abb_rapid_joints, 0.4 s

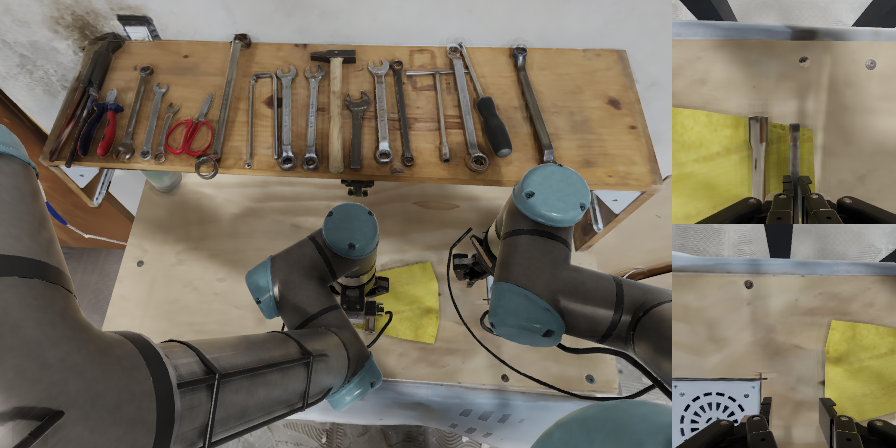R joints 77 -78 134 -147 -90 -14, 432 -270 154, 1 0 -100, -2 100 0, 42. L joints 36 -54 117 -153 -90 -55, 418 -42 58, 0 1 -100, -2 100 1, 8. Camera 171 -71 893, 43 8 -90, 9 -100 -5
T_ROB_R: MoveAbsJ [76.8,-77.6,133.6,-146.7,-90.1,-14.2], vmax, fine, tool0;
T_ROB_R: g_MoveTo 42.3;
T_ROB_L: MoveAbsJ [36.1,-54.3,116.9,-152.6,-89.9,-55.1], vmax, fine, tool0;
T_ROB_L: g_MoveTo 7.6;

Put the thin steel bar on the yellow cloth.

T_ROB_R: g_MoveTo 41.9;
T_ROB_L: MoveAbsJ [35.9,-48.9,116.3,-157.2,-89.9,-55.7], vmax, fine, tool0;
T_ROB_L: g_MoveTo 0.2;
